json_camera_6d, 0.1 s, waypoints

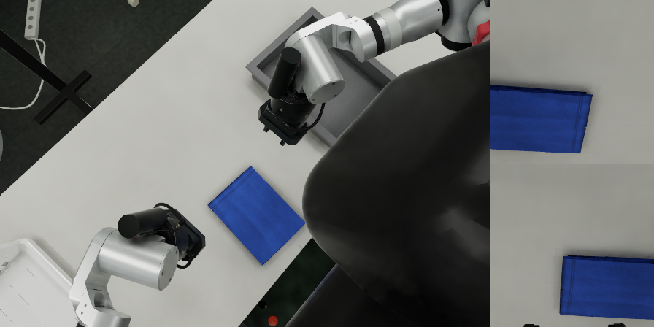R 73 -70 778, -17 42 89, 75 64 -15, 39. L -126 147 726, 17 3 98, -75 -64 15, 39. Camera 922, 0 -24 -97
{"right": {"position": [0.073, -0.070, 0.778], "rotation": [0.637, -0.643, 0.425, 0.751, 0.642, -0.154], "gripper": 0.039}, "left": {"position": [-0.126, 0.147, 0.726], "rotation": [-0.639, 0.764, 0.087, -0.749, -0.644, 0.153], "gripper": 0.039}}

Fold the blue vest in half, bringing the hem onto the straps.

{"done": true}
